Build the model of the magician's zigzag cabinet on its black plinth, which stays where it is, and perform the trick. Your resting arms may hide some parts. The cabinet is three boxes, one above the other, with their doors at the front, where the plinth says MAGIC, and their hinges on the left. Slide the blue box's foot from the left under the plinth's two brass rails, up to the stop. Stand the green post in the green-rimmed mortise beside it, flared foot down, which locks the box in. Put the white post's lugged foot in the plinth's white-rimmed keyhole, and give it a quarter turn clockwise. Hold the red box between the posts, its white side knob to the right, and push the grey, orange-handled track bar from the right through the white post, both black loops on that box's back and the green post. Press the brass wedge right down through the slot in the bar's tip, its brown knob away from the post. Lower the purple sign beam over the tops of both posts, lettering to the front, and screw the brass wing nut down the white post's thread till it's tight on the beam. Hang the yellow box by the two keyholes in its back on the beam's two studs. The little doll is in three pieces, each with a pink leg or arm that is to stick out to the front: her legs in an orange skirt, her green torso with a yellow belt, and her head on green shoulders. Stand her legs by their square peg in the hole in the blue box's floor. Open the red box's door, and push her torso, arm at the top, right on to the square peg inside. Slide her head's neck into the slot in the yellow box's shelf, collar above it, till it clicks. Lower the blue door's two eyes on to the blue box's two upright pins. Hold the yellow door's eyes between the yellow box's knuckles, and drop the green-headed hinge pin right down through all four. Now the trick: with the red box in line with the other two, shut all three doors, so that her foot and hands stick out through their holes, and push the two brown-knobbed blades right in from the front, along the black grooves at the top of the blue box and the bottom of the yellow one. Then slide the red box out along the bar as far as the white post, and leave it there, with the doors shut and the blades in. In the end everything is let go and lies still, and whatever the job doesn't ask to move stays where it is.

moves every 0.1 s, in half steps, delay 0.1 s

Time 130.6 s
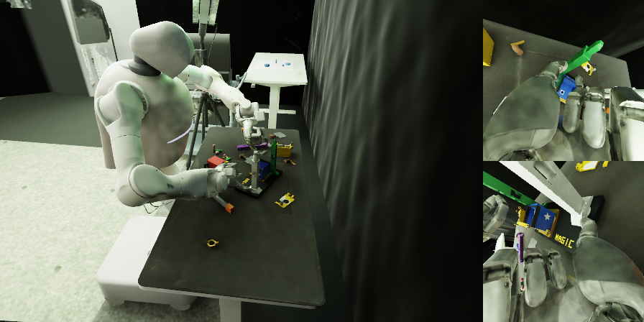C532 R505689515592527529529506404093e422632427 L531667545582537457447520417031e451610633

R500500500
hold
hold
R494498496
R490498493
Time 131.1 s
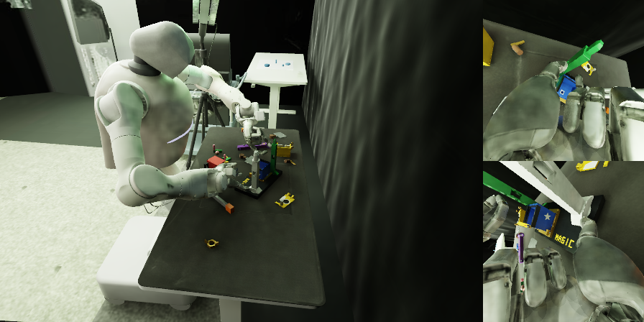C532 R504689516592527530529506404093e422632426 L531667545582537457447520417031e451610633

R491498489
R492498491
R493500490
R494498492
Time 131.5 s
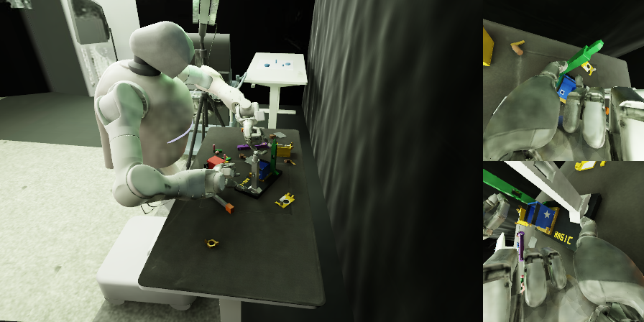C532 R502689514592527530529506405093e420631425 L531667545582537457447520417031e451610633

R494498492
R494500492
R497500493
R498498495
